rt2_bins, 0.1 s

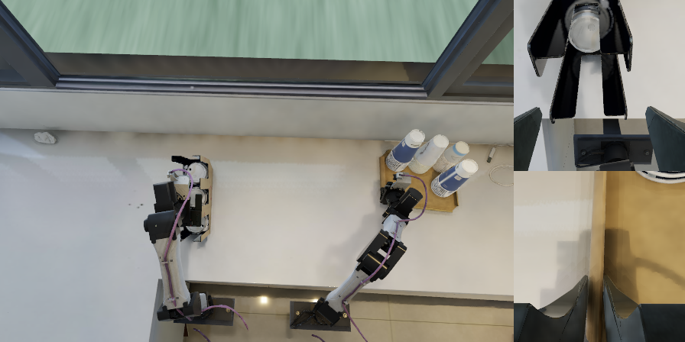R 506 -499 23, 87 2 -50, -3 -99 -9, 12. L 280 271 297, 47 0 -88, 1 -100 0, 87. Camera 0 -1 1362, 39 3 -92, 4 -100 -2

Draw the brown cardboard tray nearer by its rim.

0 124 141 128 128 127 130 254 128 128 128 128 128 128 0
